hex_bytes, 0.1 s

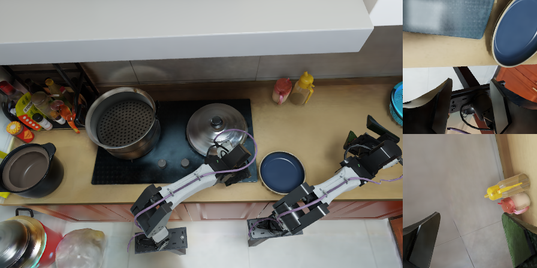R 534 862 456, 45 31 84, -31 94 -18, 86. L 107 1020 326, 34 89 32, 87 -42 25, 51. Camera 1152, -4 89 46, 100 5 0

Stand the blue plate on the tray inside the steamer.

80080080080080080000279F84885D7DA7F6781667
